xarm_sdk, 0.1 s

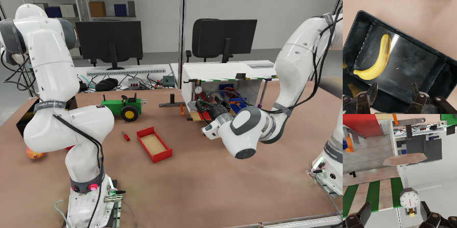R 252 14 300, 99 11 13, -12 99 10, 82. L 592 874 189, 1 1 -100, -86 -52 -1, 59. Camera -546 287 723, 84 -11 -53, -13 -99 1
right.set_servo_cartesian([252.3, 13.9, 300.4, 39.6, 80.5, 46.4])
right.set_gripper_position(827)
left.set_servo_cartesian([591.9, 874.0, 189.4, -179.3, 0.3, -59.0])
left.set_gripper_position(599)

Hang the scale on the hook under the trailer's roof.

right.set_servo_cartesian([241.1, 35.8, 308.1, -6.3, 80.1, 0.6])
right.set_gripper_position(847)
left.set_servo_cartesian([591.8, 874.2, 189.4, -179.3, 0.3, -59.0])
left.set_gripper_position(601)
